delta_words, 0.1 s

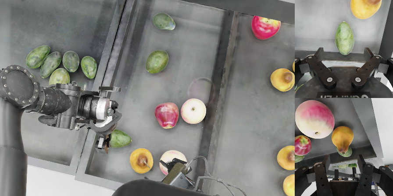R 23 1166 129, -48 75 45, -69 0 -72, 61. L -108 1183 248, 8 100 -2, -18 0 -98, 86. Camera 1297, 0 96 29, 100 0 0

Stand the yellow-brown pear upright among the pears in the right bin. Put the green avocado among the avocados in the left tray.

R left 4 down 7 away 4 cw 1 close 1 L down 11 away 1 open 1
